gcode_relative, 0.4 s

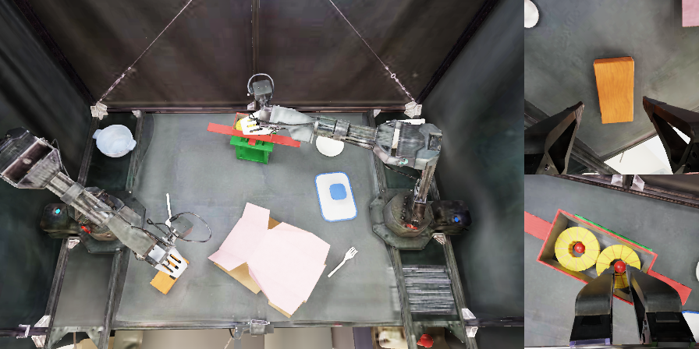R 247 -18 182, 48 13 -87, 26 -97 -1, 11. L -141 259 73, 1 1 -100, -58 -81 -1, 69. Camera -308 4 1033, 42 -2 -91, -2 -100 1

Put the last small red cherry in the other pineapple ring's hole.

T1 G91 G1 X-1.1 Y1.1 Z0.0 A0.0 B0.0 C0.0 S0.0
T2 G91 G1 X-0.8 Y-0.9 Z-8.0 A0.0 B-0.1 C0.3 S69.8
